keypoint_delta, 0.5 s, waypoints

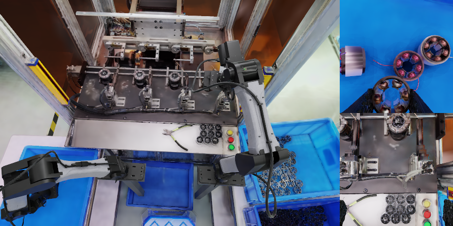R 197 648 469, 2 88 47, 100 1 -7, 94. L -537 1019 164, -8 81 58, 99 0 13, 35. Camera 1076, 1 88 47, 100 -1 0

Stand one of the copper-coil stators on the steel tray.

R500500500 L583359607507533431528532448
